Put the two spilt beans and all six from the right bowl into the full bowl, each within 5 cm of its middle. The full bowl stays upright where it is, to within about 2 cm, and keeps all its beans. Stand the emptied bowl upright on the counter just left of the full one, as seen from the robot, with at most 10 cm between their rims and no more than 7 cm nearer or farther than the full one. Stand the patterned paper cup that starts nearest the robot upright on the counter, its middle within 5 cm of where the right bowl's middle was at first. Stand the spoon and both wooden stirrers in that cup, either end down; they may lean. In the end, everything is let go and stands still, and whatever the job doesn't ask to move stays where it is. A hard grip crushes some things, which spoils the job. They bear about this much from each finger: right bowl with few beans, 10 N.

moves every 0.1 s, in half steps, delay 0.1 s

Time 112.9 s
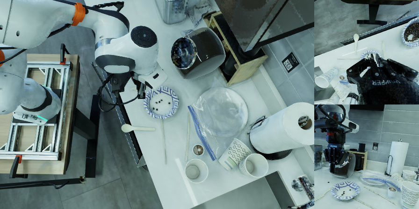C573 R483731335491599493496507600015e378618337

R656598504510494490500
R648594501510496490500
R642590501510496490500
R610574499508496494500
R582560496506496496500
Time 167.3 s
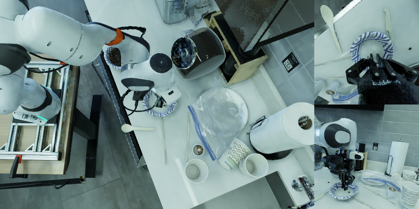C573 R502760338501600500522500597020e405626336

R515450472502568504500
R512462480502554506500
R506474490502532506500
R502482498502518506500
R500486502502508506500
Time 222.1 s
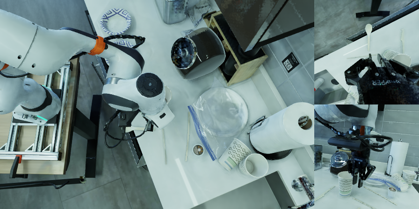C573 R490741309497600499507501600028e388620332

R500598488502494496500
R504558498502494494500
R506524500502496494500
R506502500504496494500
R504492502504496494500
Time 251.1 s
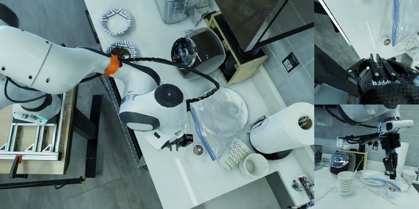C573 R514729279507598482600492498018e399626322

R595654458536510511500
R565634480520502506500
R542608499514498504500
R532560503510496500500
R526526501506496498500
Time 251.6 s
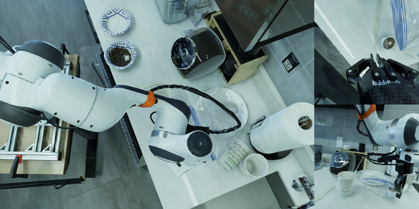C573 R525754273499600498599501490018e419643309

R522508499506496498500
R518504498506496498500
R514508500506498498500
R512512500506498498500
R510512502506498500500
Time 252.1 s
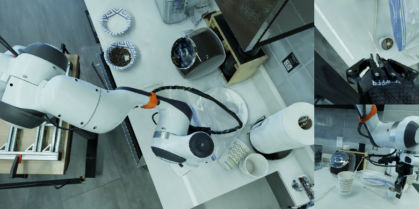C573 R527754273500600499600500490018e421645308

R508510500
R504506498
hold
hold
R496496500
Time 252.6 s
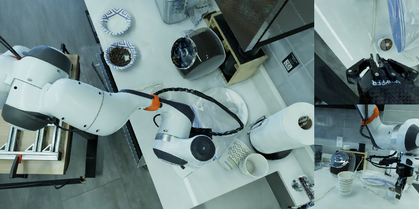C573 R529756273501600501600500491018e422647307

R494496502
R496498502
R496498502
R496498502
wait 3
R496516502
R496530504
R496542504
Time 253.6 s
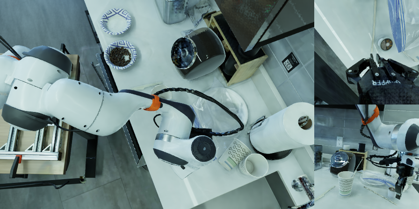C573 R528756273500600501600500491018e422647307

R498546504
R502544502
R506538500
R506530498496502494500
R506526498496502494500
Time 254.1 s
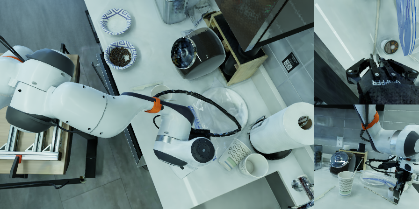C573 R527762274498600503600502491018e424649306

R506526498496502496500
R504524498
R506524496496502496500
R506524496496502496500
R506520496496502496500
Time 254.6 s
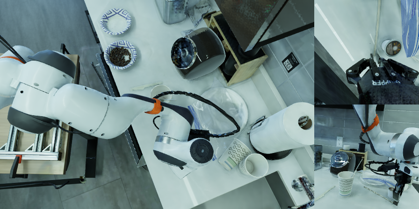C573 R527765274498600503600502491018e424650306

R508516496496502496500
R508514496496502494500
R508512496494502494500
R508512498496502496500
R506512498496502496500
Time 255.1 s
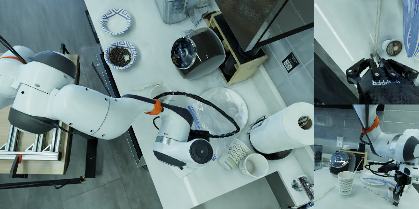C573 R527766273499600503600502491018e424650306

R504510498
R502506500
hold
hold
hold
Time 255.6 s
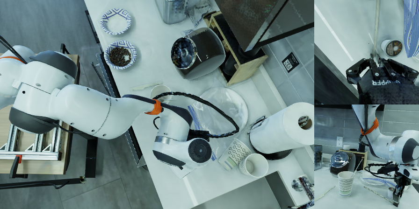C573 R528767273500600502600500491018e425650306

hold
hold
R496502502498500500481
R498502502498500500481
R498502500500498500485
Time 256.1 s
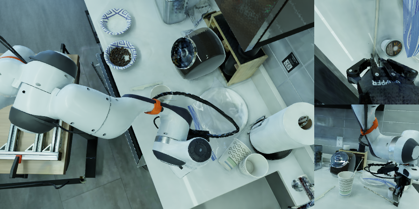C573 R528767273500600501599500490010e425650306

R498502498500498500494
R498502498500500502495
R498502500500500502495
R490484490
R482466480
R465446451
R450430429
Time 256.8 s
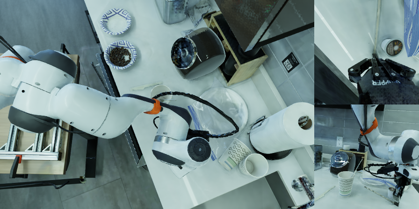C573 R528766272501600500599499489005e424649306

R446402429494492498495
R445382439488486496495
R455350477472476493495
R462326507458470489495
R465312535448464485495
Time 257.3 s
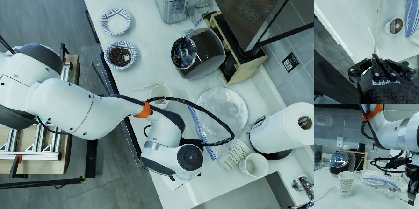C573 R521750259504599490600495494005e415640308

R461308551446466485495
R451314561444468483495
R444320565444470483495
R440328571444470483495
R440334577446470481495
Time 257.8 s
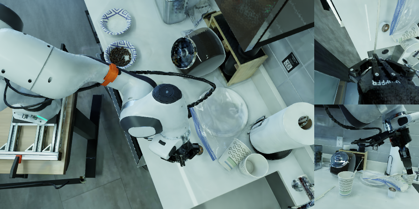C573 R518716268520588458597488521005e396624325

R446348597446470481495
R449362613444470481495
R459386637446470483495
R466406651448472483495
R472424657448474483495
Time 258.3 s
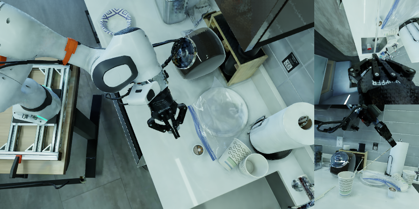C573 R512692289541566437588489546005e373617338

R474432655448476483495
R475438645448480483495
R475442637450482483495
R480456600462488485495
R486472566472494489495
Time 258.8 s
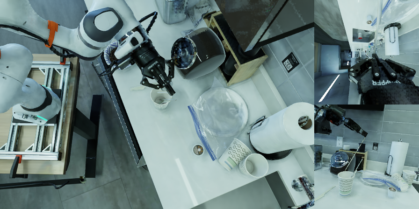C573 R509685321559541431577497564005e362618346

R493476526482500492495
R500474504488502494495
R502472494492504494495
R504470494494504496495
R504470494494504496495
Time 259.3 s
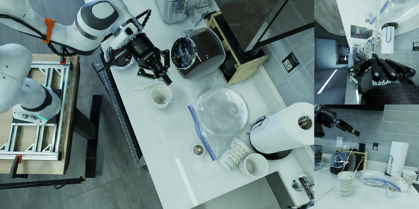C573 R507686327562535430575500566005e360618348

R504470494494504496495
R506472498494504496495
R506478500
R508486502
R506494500
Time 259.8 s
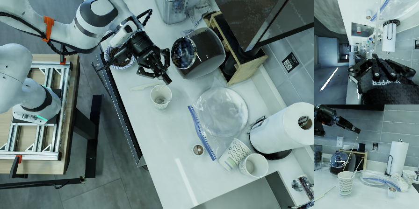C573 R507683327562532428576500565005e359618348

R504500498
R504504498
R502504498
R502504500
R502504502
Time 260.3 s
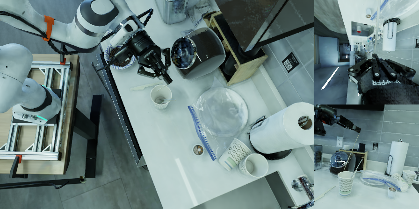C573 R507682326561531427576500565005e359618349

R502504502
R502504502
R502504502
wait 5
R500528500
R500556500
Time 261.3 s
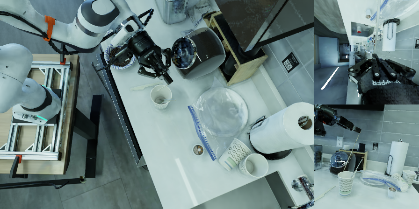C573 R507682326561531428576500565005e361618348

R500588500
R496612496
R494624494
R494626494
R496604496
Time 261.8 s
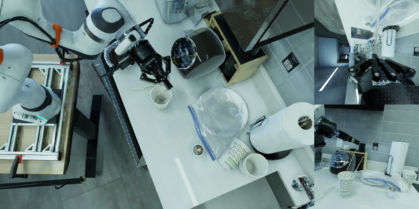C573 R508698327561532428576502565005e369618347

R496582496
R496548496
R496524496
R496506496
R496498496
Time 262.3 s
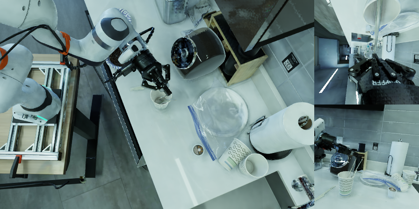C573 R508712327561533428576502565005e378618344

R496496496
R496498496
R494498496
R494500496
R492502496
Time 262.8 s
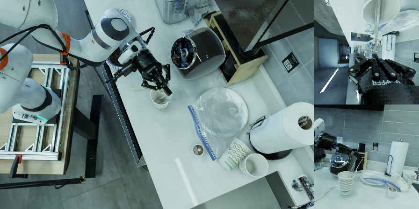C573 R508711327561532428576500565005e379618344

R492502498
R494500498
R496498500
R498496500
R498494500
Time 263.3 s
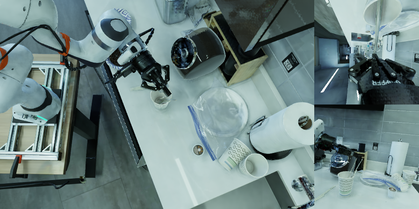C573 R508712326561532428576500565005e379618344

R498496500
hold
hold
hold
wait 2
R500500500502498500539
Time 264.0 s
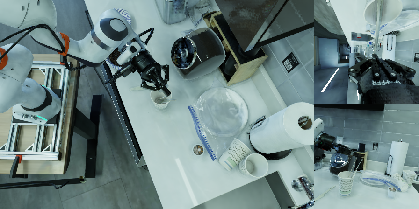C573 R507711326561531427576500565005e378618344

R500502500502498500539
R500500500502498500537
R502502502502498500528
R490492518502498500519
R475482533502500500510
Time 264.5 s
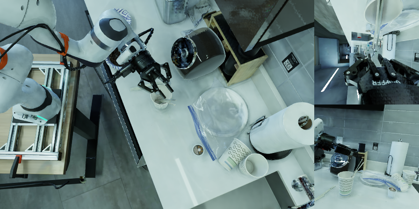C573 R507711326562531428576500565037e377618345

R457464551
R442450567
R436434569
R434422564
R443430547496500504500
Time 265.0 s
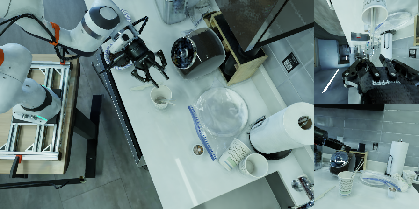C573 R501704336563532429576497565044e368618348

R453444533496500506500
R468468515496502506500
R480488506498502508500
R488500502498502508500
R492506502500502508500
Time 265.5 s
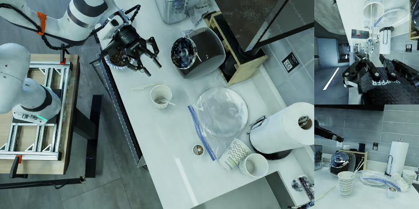C573 R495695341564530429575497566044e356619350

R494506504500502508500
R494504504500502508500
R496502504500502506500
R498498504
R500496502
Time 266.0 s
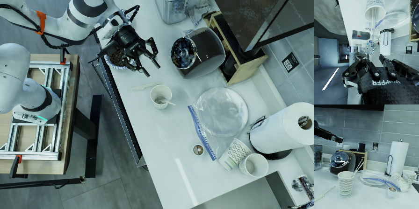C573 R494696342562532429576499565044e356619350

R502494500
R502494498
R504496498
hold
hold
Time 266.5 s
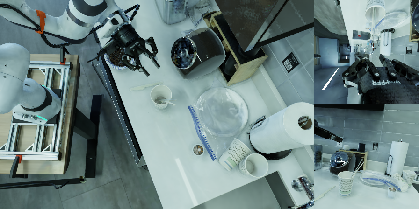C573 R494696342562532428576500565044e356619350

hold
hold
R502504500
R502504500
R502504500
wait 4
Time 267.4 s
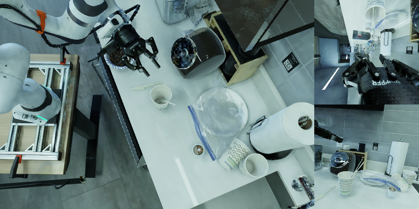C573 R494696342562532428576500565044e356619350

hold
hold
hold
hold
hold
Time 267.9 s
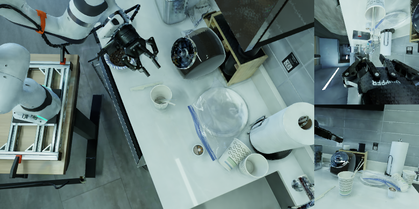C573 R494696342561532428576500565044e356619350

done
